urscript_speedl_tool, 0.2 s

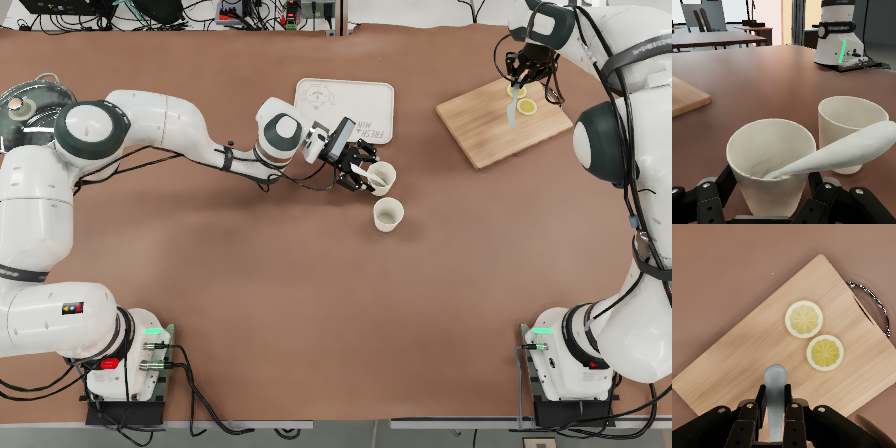R 495 903 754, -3 100 1, 97 3 -24, 20. L 107 985 501, 84 37 -39, -42 0 -91, 71. Camera 1037, -1 94 35, 100 1 0

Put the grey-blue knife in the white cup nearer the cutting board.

speedl(in_tool([0.001, 0.000, -0.030, -0.02, 0.02, -0.01]), a=5) # right
rq_move(255) # right
speedl(in_tool([0.000, 0.000, 0.000, 0.00, 0.00, 0.00]), a=5) # left
rq_move(165) # left
